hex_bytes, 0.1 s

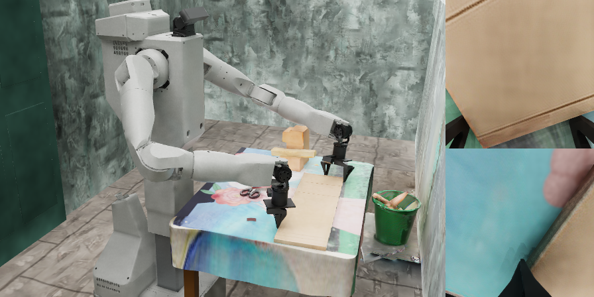R 198 860 1549, -3 100 1, 99 3 14, 0. L 506 867 2000, -11 98 -15, -73 2 68, 90. Base. Head 0 54. Camera 883, 0 34 94, 100 0 0

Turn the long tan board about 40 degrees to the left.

77485081D80F80579EFFF8358307FF8127F9782025800800800800800
